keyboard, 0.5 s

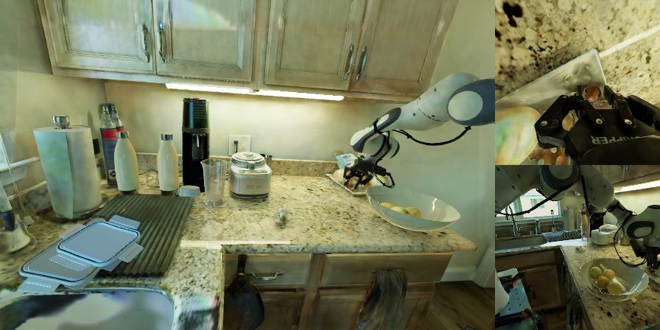R 586 391 976, -13 97 22, -93 -20 30, 45. Camera 427, 2 31 95, 100 -7 0

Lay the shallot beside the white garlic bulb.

> r1
